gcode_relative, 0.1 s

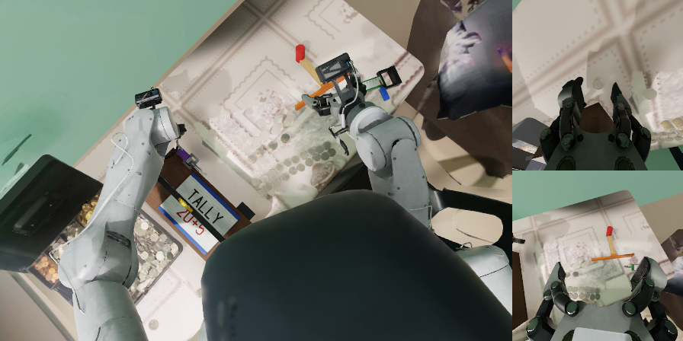R 457 -245 246, 81 11 -58, 16 -99 4, 121. L 527 169 31, 21 0 -98, 0 -100 0, 47. Camera 190 20 1054, 15 -5 -99, -32 -95 0

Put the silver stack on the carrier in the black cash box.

T2 G91 G1 X0.2 Y-0.4 Z-4.5 A0.0 B0.0 C0.0 S46.3
